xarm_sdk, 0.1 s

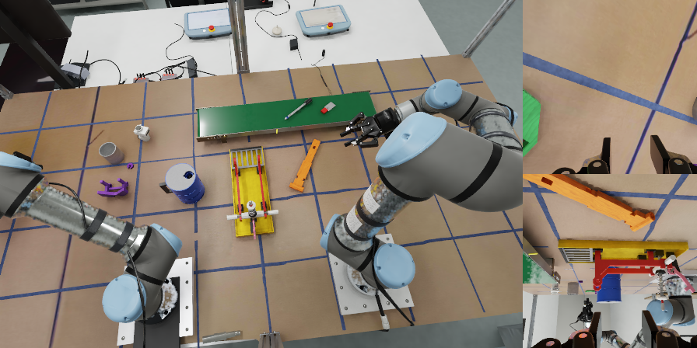R 434 -348 216, -12 90 -43, -99 -13 1, 38. L 519 847 91, 14 -53 -84, 42 -74 53, 37. Camera -36 -11 1019, 42 -3 -91, -11 -99 -2
right.set_servo_cartesian([433.6, -348.2, 216.2, 179.0, 64.8, -83.6])
right.set_gripper_position(371)
left.set_servo_cartesian([518.7, 846.7, 91.0, 147.5, 6.6, 25.2])
left.set_gripper_position(363)

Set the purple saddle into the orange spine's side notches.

right.set_servo_cartesian([433.7, -348.4, 216.1, 178.9, 64.8, -83.6])
right.set_gripper_position(368)
left.set_servo_cartesian([501.7, 880.7, 86.9, 148.1, 17.7, 43.3])
left.set_gripper_position(368)
